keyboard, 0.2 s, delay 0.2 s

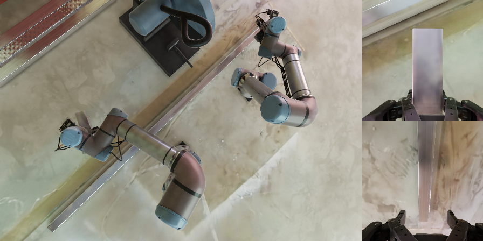R 789 1130 558, 35 88 32, -68 0 73, 80. L -219 1166 -64, 0 100 0, -95 0 -33, 51. Camera 1287, 23 97 0, 97 -23 0

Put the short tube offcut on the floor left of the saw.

L> a53 f3 s19 q4 x40
